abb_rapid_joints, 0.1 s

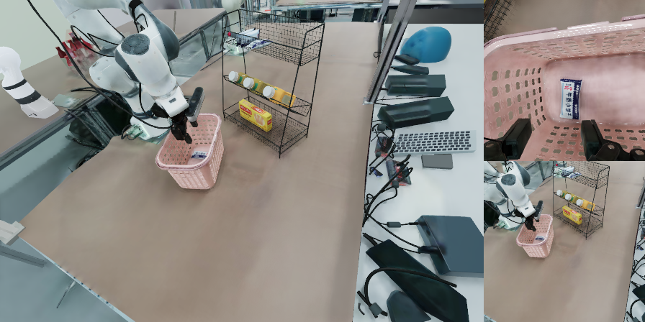R joints -2 -16 -20 -152 6 130 -37, 358 -101 155, -4 21 -98, 22 -95 -21, 57. Camera 845 -544 655, -36 56 -75, 90 42 -12
MoveAbsJ [-2.3,-16.5,-20.0,-152.3,5.5,129.9,-37.4], vmax, fine, tool0;
g_MoveTo 57.0;

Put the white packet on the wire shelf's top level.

MoveAbsJ [-1.7,-17.2,-20.4,-153.8,7.6,132.3,-39.1], vmax, fine, tool0;
g_MoveTo 56.9;
